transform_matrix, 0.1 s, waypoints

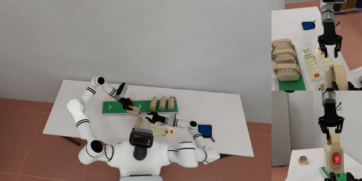R 302 -61 253, 32 93 -19, 94 -33 -1, 26. L 343 60 318, -20 -61 -76, -95 31 0, 22. Camera -120 2 1398, 49 2 -87, 1 -100 -2
right matrix: 0.069 0.945 0.320 0.302 0.182 -0.328 0.927 -0.061 0.981 -0.005 -0.194 0.253; gripper: 0.026
left matrix: -0.233 -0.951 -0.202 0.343 -0.726 0.308 -0.615 0.060 0.647 0.003 -0.762 0.318; gripper: 0.022

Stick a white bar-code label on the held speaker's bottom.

right matrix: 0.071 0.945 0.318 0.300 0.195 -0.326 0.925 -0.071 0.978 -0.003 -0.207 0.248; gripper: 0.027
left matrix: -0.221 -0.954 -0.200 0.344 -0.729 0.298 -0.616 0.061 0.648 0.010 -0.762 0.318; gripper: 0.001
